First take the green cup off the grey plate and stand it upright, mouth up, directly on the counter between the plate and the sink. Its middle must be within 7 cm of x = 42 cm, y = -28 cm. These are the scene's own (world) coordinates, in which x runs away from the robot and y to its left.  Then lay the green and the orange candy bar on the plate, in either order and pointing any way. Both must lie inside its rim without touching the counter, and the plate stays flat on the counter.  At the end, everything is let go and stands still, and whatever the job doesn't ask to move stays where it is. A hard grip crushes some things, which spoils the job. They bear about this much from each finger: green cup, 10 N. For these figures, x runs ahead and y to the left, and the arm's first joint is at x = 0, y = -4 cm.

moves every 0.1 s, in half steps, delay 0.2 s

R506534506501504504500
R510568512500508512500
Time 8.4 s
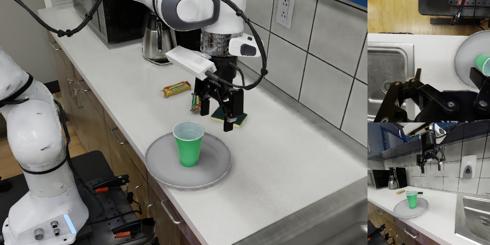C536 R516642432497599484448512584088e402553421

R519618526501520523500
R528654539503530534500
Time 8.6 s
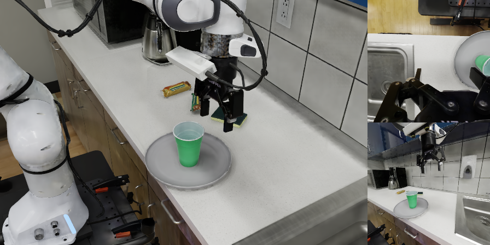C536 R516643432496599483448512584088e403553421

R531662551502540544500
R537654557500546552500
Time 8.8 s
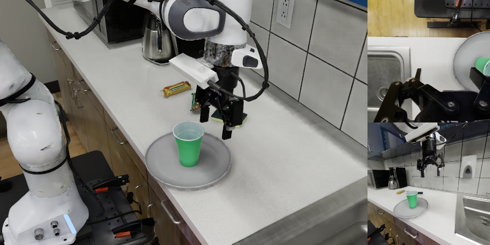C536 R516651434489598484450509586088e409552423

R539626563501550557500
R534602564499550560500
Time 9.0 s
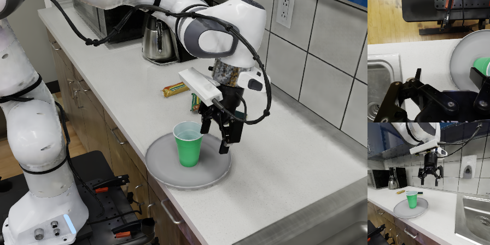C536 R515660436480597486456504589088e417552426

R530578564500550562500
R527562564500550562500
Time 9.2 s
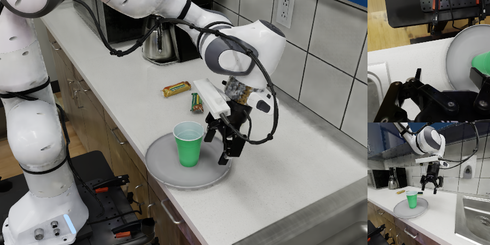C536 R516671441466594491466497594088e432554432

R524550563500550562500
R523542561500550562500
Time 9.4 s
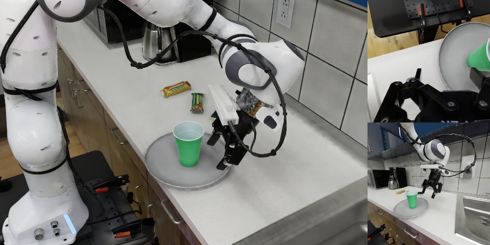C536 R516680447448585498482491598088e449561438

R520536561500550562500
R519532562500550562500
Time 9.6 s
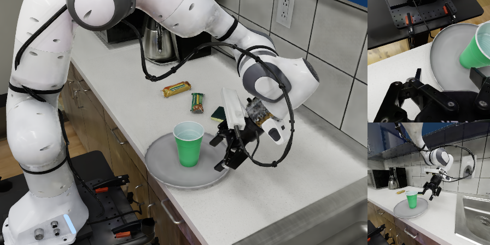C536 R516684452435576505495489599088e460567441

R515526564500550562500
R515520564500550562500
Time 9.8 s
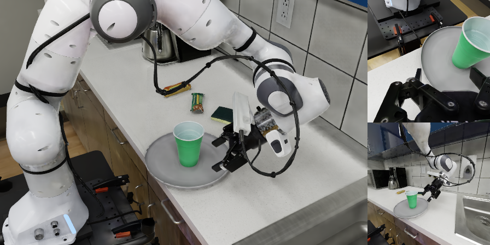C536 R516687456426565514509489599088e469575443

R515514560501546557500
R514508555502542554500
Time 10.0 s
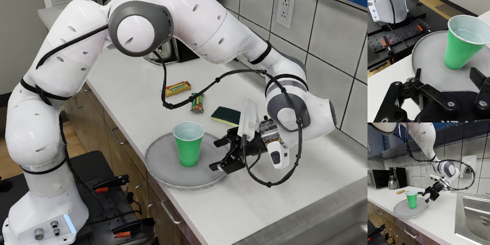C536 R516689461419554524523491597088e476583443

R514500536501528538500
R514494522500516522500
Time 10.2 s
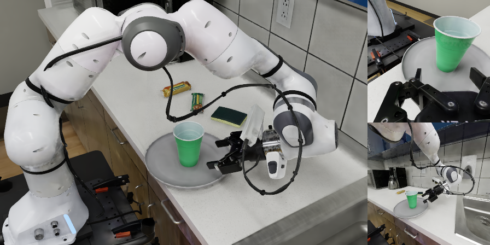C536 R515691465416542534535495593088e481590442

R515488512498508511500
R515480512497504507500
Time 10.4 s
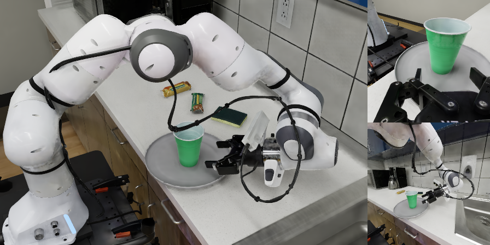C536 R515693468415534540542498591088e484594441

R514478510499504506500
R510482508499504506500
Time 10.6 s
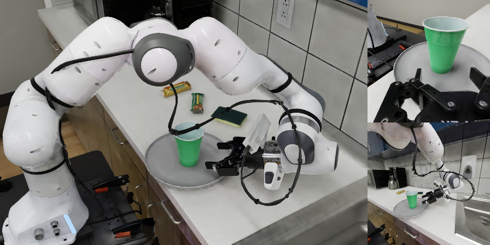C536 R516693468415532541543499590088e485596440

R508488505
R506496501
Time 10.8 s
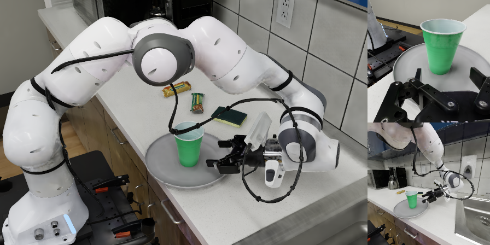C536 R516692469415532541543499590088e485596440

hold
hold
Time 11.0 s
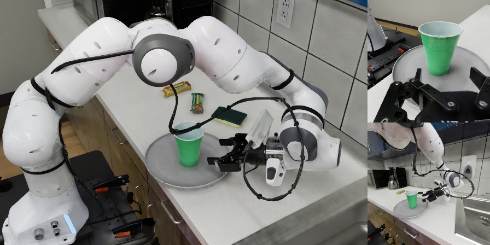C536 R517691469415531541544500590088e485596440

hold
hold
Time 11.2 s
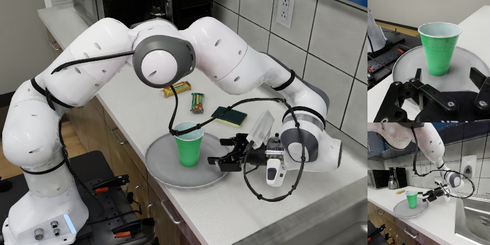C536 R517691469415531542545500590088e486596439

hold
hold
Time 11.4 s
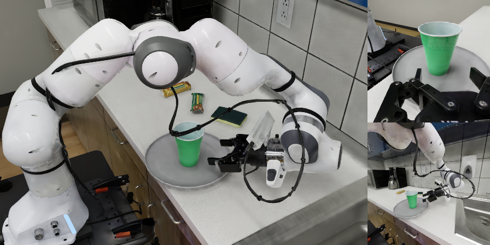C536 R517691469415530542545500589088e486597439

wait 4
R470512510
R445526522
R417536535
R400540544
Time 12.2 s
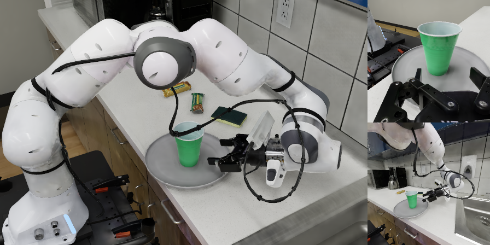C536 R517691469415530542544500590088e486597439

R399526542500500493500
R402512537502500492500
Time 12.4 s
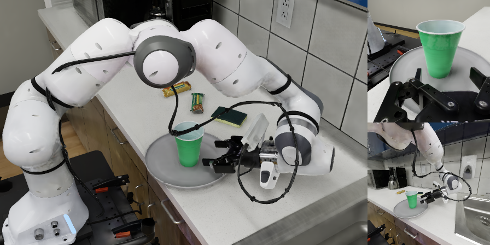C536 R512694472414528542544502590088e485596441

R425492525502500489500
R445480514502502489500
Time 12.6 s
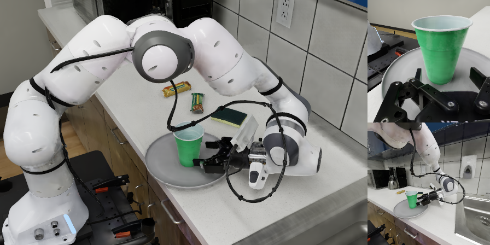C536 R506697475413527542544503590088e484594443

R466482506502502489500
R477488501502502489500
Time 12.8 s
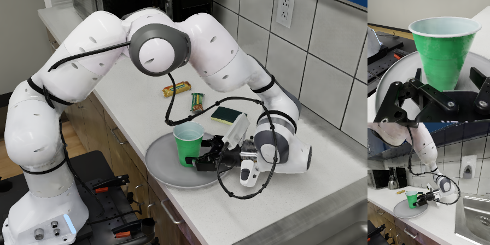C536 R501698477413527541544504590088e482592444

R483496499502502489500
R484502498503502491500
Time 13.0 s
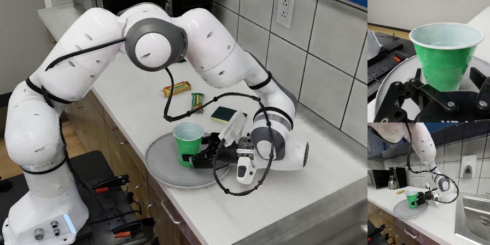C536 R499695478413527541544503590088e480589445

R486504500503502491500
R487506499503500491500
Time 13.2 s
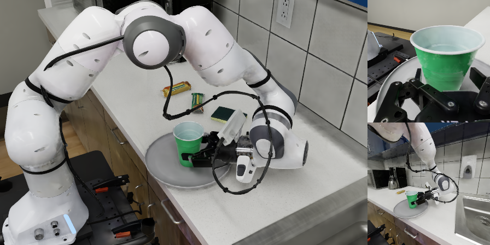C536 R499695478413528541544503590088e480588444

R487502499503500493500
R490498499
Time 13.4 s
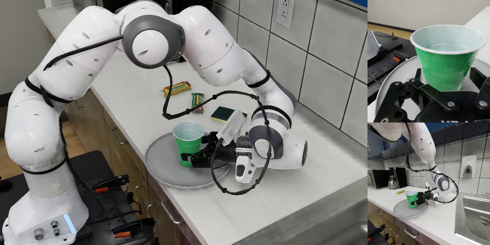C536 R499695478414529542545502590088e479587444

R493498500
hold
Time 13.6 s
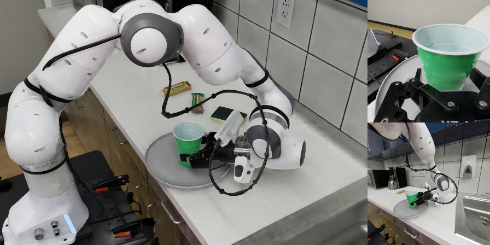C536 R498695478415530543545501589088e479586444

hold
R502504499
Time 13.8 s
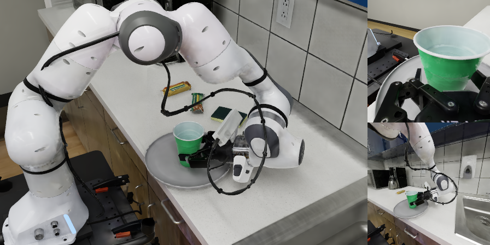C536 R497695478415530543545500589088e478585444

R503504498
R503504498
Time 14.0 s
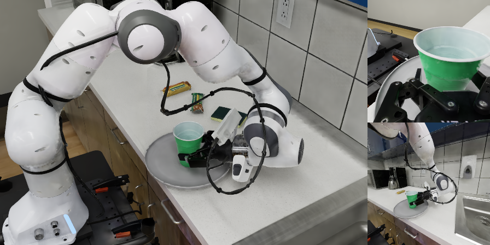C536 R497695478415531543545500589088e478585444

R503504498
R503504498
R502502499
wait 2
R502502499500500500488
R502500499500500500488
R500488500500500500491
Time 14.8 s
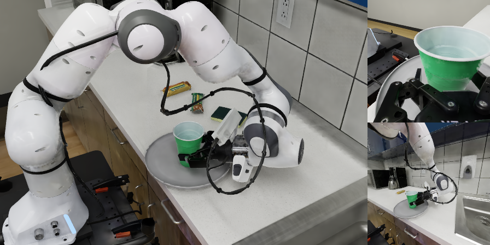C536 R497695478415531543545500589087e477585444

R498476501
R497462502
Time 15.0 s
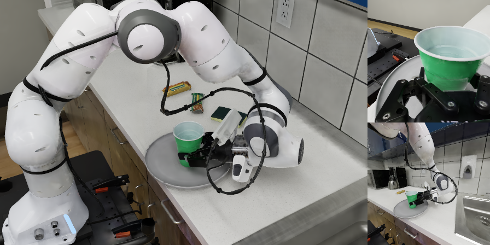C536 R497695478415531543545500589076e477585444

R497446502
R497436502
R494432502
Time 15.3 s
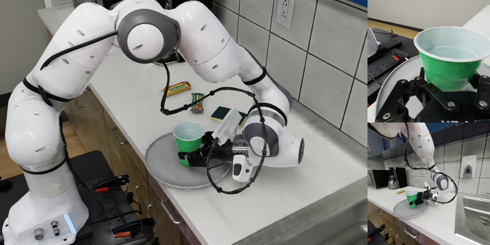C536 R497694478415531542545500590076e477584444

R502438484
R506444470497504502500
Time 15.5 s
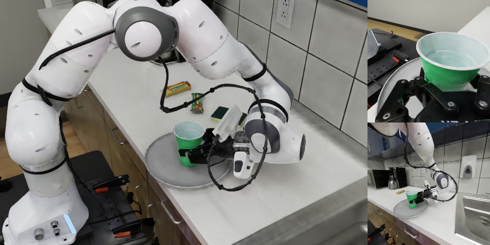C536 R498691479415531542544498590076e476583444

R529456434496508505500
R547466403496510505500
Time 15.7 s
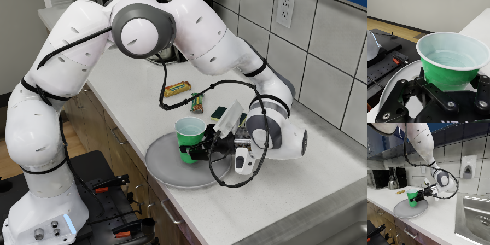C536 R498688478415532543544497590076e475582444

R568474370496510505500
R582480351496512505500
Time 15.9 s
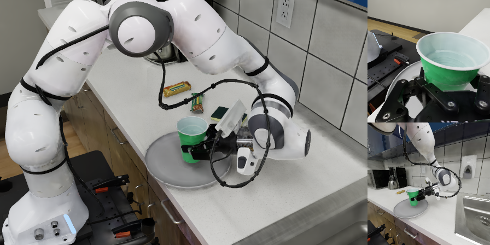C536 R500686476416532544546497589076e474581443

R590490341499510506500
R593496342502508506500
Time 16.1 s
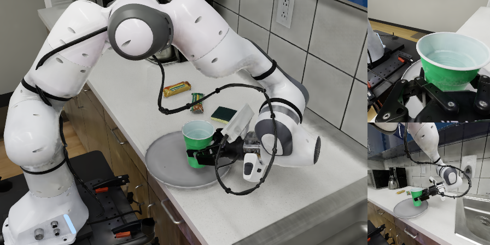C536 R505684466418533548550499587076e476582439

R592502347502506506500
R589508351502506506500
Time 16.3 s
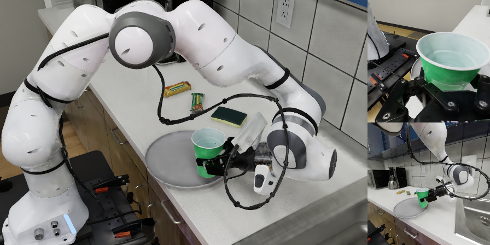C536 R512683455421533552554499584076e479585434

R571528382500502507500
R554548410500498507500
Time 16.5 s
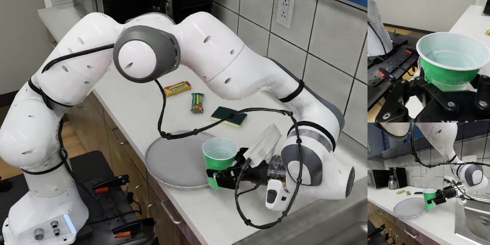C536 R517683447423533554557499582076e481588429

R532550446500494507500
R515546471501492504500
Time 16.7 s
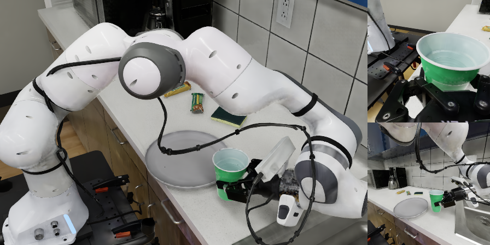C536 R524685435425533557560499580076e486596423

R507532486501492504500
R503520491502494503500
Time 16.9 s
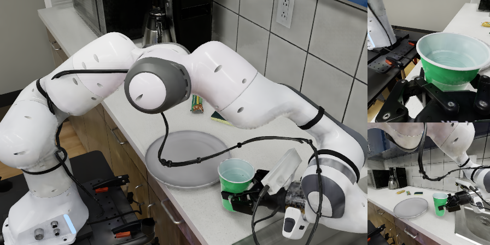C536 R526689432425532558561499580076e488602421

R502512489501494502500
R501512490
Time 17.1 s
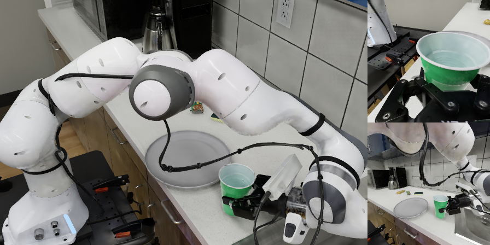C536 R527693431424532557560500580076e489605421

R501514490
R501518490
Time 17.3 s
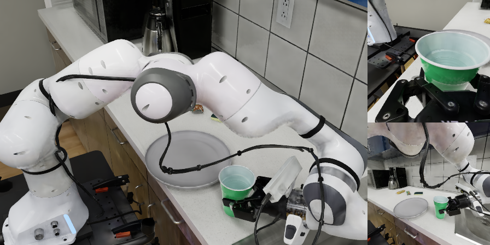C536 R527694431424532556559500580076e490606421

R501514490
R501508490
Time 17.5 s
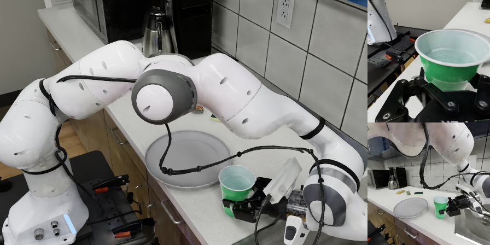C536 R527695431424531556559500581076e490607421

R501504490
R501500490
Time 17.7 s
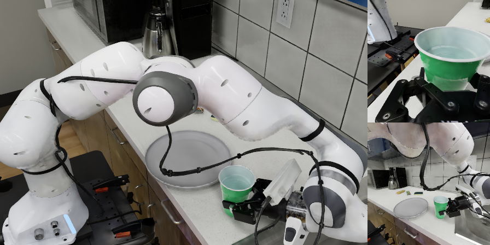C536 R527696431423531556559500581076e490608421

R501498490
R501498490
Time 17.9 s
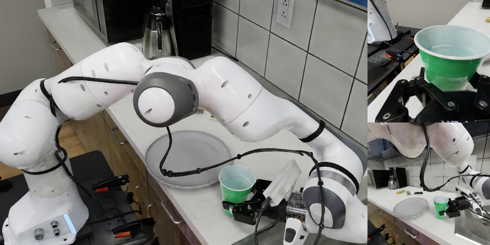C536 R527697431423531556559500581076e491608421

R501498490
R499500491
R500500493
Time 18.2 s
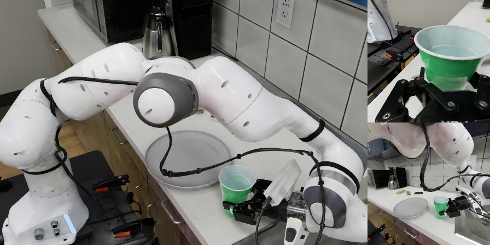C536 R527696431423531555558500581076e491608421

R498500497
hold
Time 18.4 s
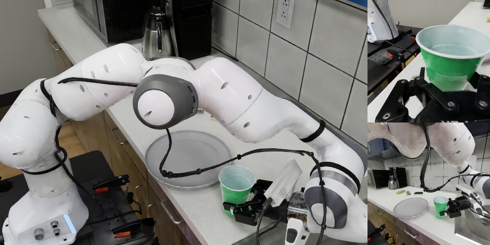C536 R527696430423531555558499582076e491609420

hold
R499496503
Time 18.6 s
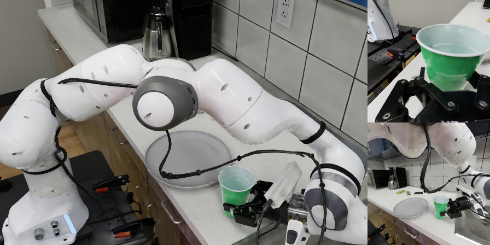C536 R527697430423531555558499581076e491609419

R498496501
hold
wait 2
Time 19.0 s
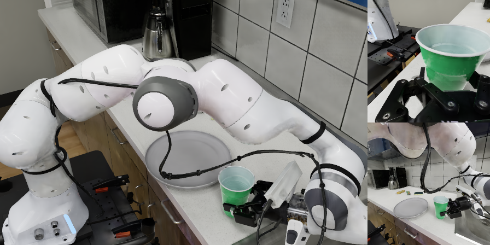C536 R527697430423531555558499582076e491609419

hold
R502500499498500501512
R502500499498500501512
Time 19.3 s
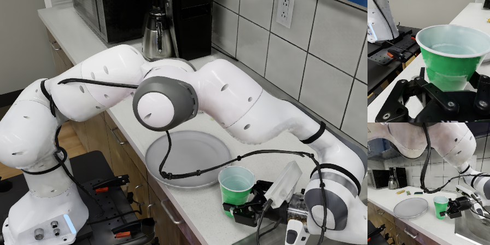C536 R527696430422531555558499582076e491609419

R530492480492500491509
R558484460486500483500
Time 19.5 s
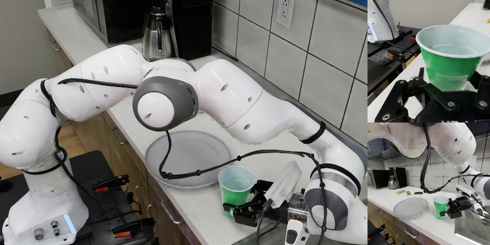C536 R527696430422531555558499582083e491609419

R586474456484490465500
R604468459483480452500
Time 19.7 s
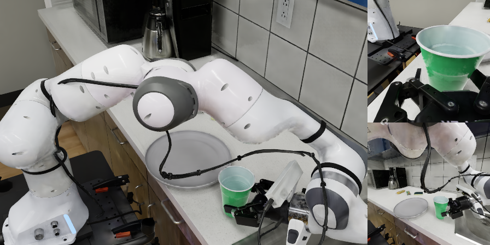C536 R528696429423533554557499582088e491609419

R601470482488466441500
R590472503493456438500
